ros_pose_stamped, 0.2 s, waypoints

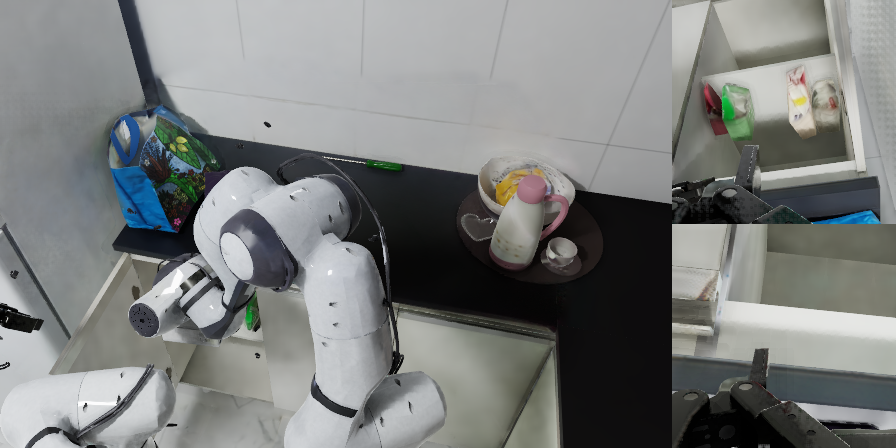R 460 152 -14, 78 -15 -61, 11 99 -10, 74. L 206 451 166, 44 -17 -88, 34 94 -1, 88. Camera -384 -193 1058, 70 5 -71, 6 -100 0
right_pose: {position: {x: 0.4604, y: 0.1517, z: -0.0139}, orientation: {x: 0.027, y: 0.897, z: -0.068, w: 0.435}}
right_gripper: {position: 0.0741}
left_pose: {position: {x: 0.2059, y: 0.4512, z: 0.1661}, orientation: {x: 0.166, y: 0.956, z: -0.045, w: 0.239}}
left_gripper: {position: 0.0878}

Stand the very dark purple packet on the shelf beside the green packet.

right_pose: {position: {x: 0.4737, y: 0.1555, z: 0.0423}, orientation: {x: -0.002, y: 0.899, z: -0.039, w: 0.436}}
right_gripper: {position: 0.0742}
left_pose: {position: {x: 0.2058, y: 0.4512, z: 0.1660}, orientation: {x: 0.166, y: 0.956, z: -0.045, w: 0.239}}
